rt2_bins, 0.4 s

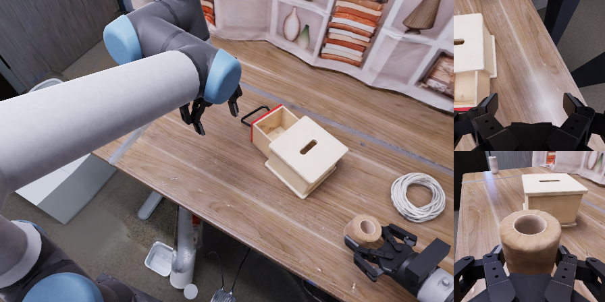R 431 -166 96, 38 82 -43, 91 -42 0, 58. L 464 226 217, -18 -38 -91, -91 42 0, 85. Camera 109 0 795, 44 25 -86, 50 -87 0

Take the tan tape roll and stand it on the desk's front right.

0 128 123 103 128 128 128 201 142 210 115 128 128 128 0
